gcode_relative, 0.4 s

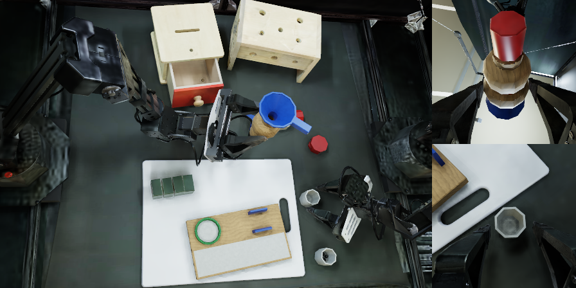R -105 -189 30, 39 59 -71, 83 -56 0, 51. L 7 -19 218, -21 -82 54, 97 -26 -1, 52. Camera -252 200 863, 32 -18 -93, -6 -98 17

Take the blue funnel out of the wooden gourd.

T1 G91 G1 X-1.5 Y-5.7 Z39.5 A0.9 B0.9 C2.8 S50.4
T2 G91 G1 X0.0 Y0.0 Z0.0 A0.0 B0.0 C0.0 S39.5
